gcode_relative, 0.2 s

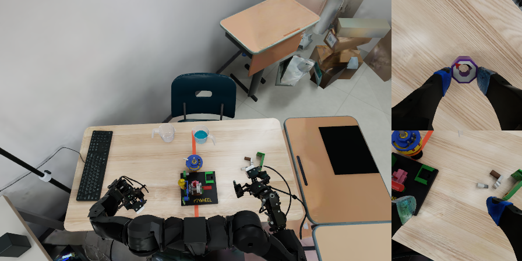R 258 -223 197, 67 31 -67, 41 -91 -1, 91. L 192 285 38, -18 -21 -96, -65 76 -4, 32. Camera -87 -10 1242, 50 0 -87, -3 -100 -2

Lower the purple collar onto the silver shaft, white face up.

T1 G91 G1 X0.0 Y0.0 Z0.0 A0.0 B0.0 C0.0 S91.8
T2 G91 G1 X8.7 Y-13.2 Z15.8 A-6.3 B-3.9 C5.2 S18.1
